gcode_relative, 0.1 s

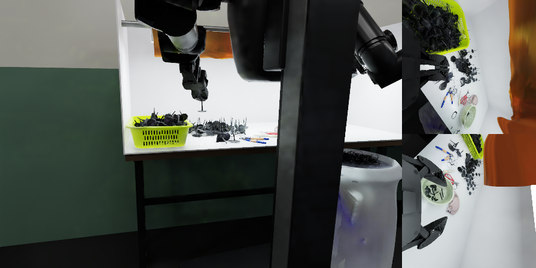R 269 -444 225, 76 31 -57, 38 -93 0, 92. L 243 163 188, 72 -44 -54, -51 -86 1, 2. Camera -742 484 245, 93 -30 -19, -31 -95 0

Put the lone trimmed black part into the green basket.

T2 G91 G1 X3.2 Y13.3 Z0.7 A-0.1 B0.0 C1.2 S0.0
